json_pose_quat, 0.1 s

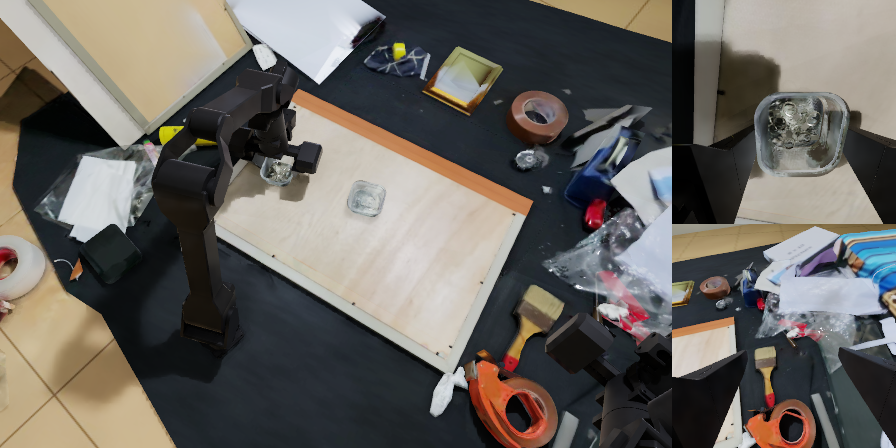R 355 -230 289, 78 0 -62, 1 -100 0, 86. L 308 417 34, -1 0 -100, 52 -86 0, 66. Camera 50 -28 822, 29 30 -91, 72 -70 0
{"right": {"position": [0.355, -0.230, 0.289], "rotation": [0.000, -0.901, -0.004, -0.433], "gripper": 0.086}, "left": {"position": [0.308, 0.417, 0.034], "rotation": [0.000, -0.964, -0.268, 0.003], "gripper": 0.066}}

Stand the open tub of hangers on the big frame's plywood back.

{"right": {"rotation": [0.001, -0.901, -0.004, -0.433]}, "left": {"gripper": 0.086}}
